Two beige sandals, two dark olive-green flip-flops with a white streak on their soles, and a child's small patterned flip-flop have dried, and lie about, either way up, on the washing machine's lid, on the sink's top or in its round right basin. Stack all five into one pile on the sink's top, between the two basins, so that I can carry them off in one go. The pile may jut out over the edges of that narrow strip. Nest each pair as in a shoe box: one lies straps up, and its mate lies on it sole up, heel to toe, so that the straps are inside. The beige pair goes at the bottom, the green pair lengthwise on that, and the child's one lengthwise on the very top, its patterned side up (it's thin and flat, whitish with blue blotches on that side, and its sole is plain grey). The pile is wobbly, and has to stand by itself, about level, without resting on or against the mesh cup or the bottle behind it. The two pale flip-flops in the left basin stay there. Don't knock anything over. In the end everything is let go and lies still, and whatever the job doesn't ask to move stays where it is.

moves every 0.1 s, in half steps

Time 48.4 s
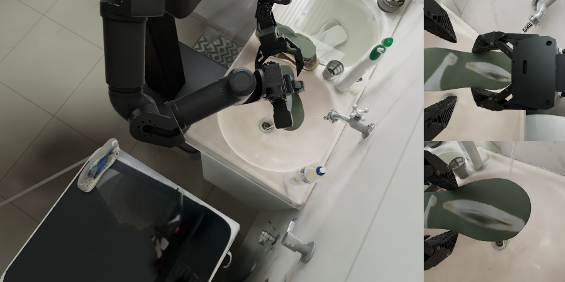C574 R569734356540588526410542494071e461672315 L568731359535561429410542491095e561678483

L508516481
L506508488
L501504494500500500460
L500500497499500498460
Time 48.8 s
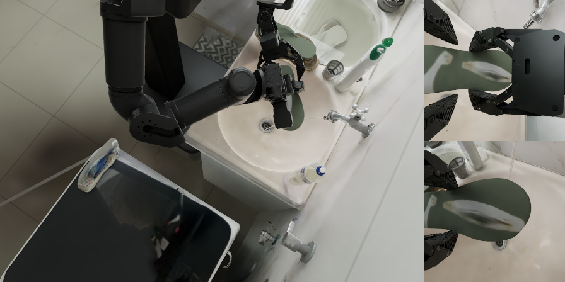C574 R569734356540588526410543494071e461672315 L569733357535561429410542491082e561679481

L500500500499500498465
L500500500500500500481
R498498504 L501502502500500500487
R498498504 L501502502500500500487
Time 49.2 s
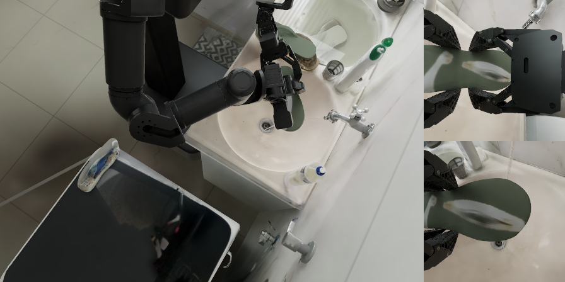C574 R569734356540588525410543494071e460672315 L569733356535560428410542491069e561679481

R498498504 L501502502500500500487
hold
hold
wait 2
R500500503500500500524
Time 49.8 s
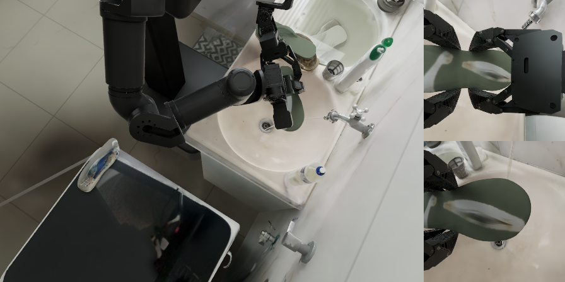C574 R569734356540588525410542494071e460672315 L569733356535560428410542491069e561679481

R500500503500500500524
R501500502500500500519
R499504496498500501509
R499504496 L497496497
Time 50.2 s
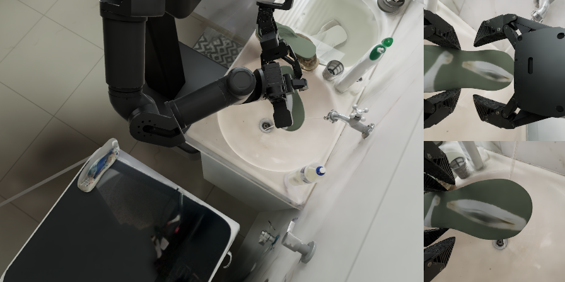C574 R569734357540588526410542493094e460672315 L569734357535561429410542491069e561679481

R502502496 L497496497
R502500496 L499496498
hold
R497492497
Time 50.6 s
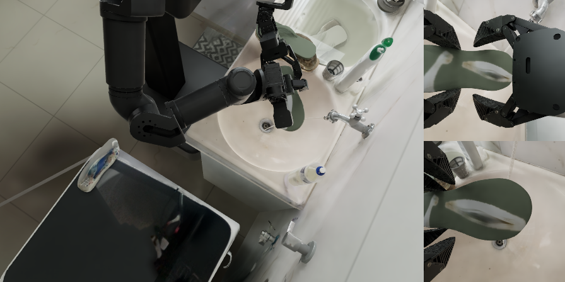C574 R569734356539588525410542493095e460672314 L569733357535560428410542491069e561679481

R493484495
R484462487
R475446482
R470432475 L502490512497492505490
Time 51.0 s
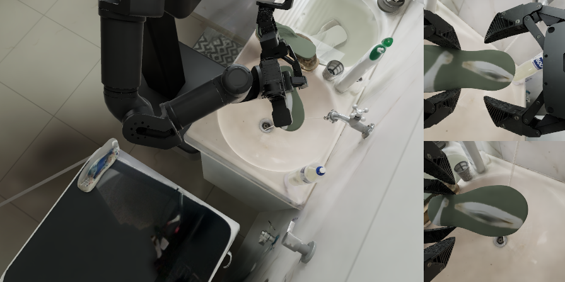C574 R565725354539588526410542493095e457668311 L569733357535560429409541490069e560679482

R463424473 L503480523495486509490
R433440464493486498500 L507470551491474515490
R403462460488472497500 L509466575491462520490
R379492448483464501500 L509470588490458523490
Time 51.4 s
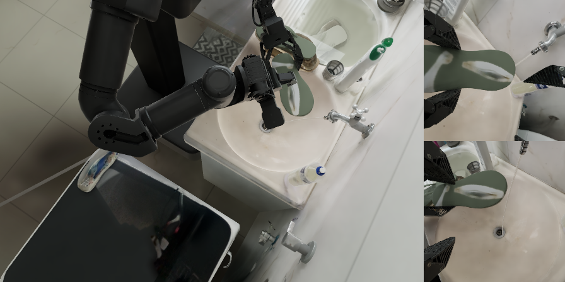C574 R550714349537589527413544477095e445654304 L570726368543561433410529469069e552680491

R371506447480456501500 L510472589492458522490
R364514445478454502500e418364474 L511476594493456521490e414500559
R362516446477454503500e435354483 L508478593493456521490e407496554
R360520451477454503500 L507484595493456523490
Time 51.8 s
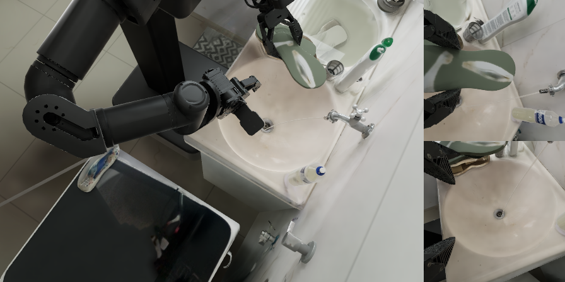C574 R525715340531592526428540443095e430627299 L572721387553564444421513440069e536679503

R358520450478452505500 L509488595495456522490
R358522450477452506500 L509496598496454521490
R360520451478454505500 L508504599497456518490
R362516459480454503500 L505526583498464514490
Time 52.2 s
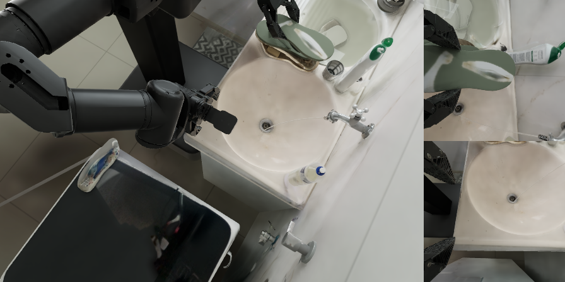C574 R498719331522595521455529416095e427599301 L575720405559570459442501418069e522674512

R365516457480456503500 L503544567502472512490
R373514461481456502500 L498546540503484507490
R378514462481458502500 L498536517503494503490
R378514467484460503500 L495520504
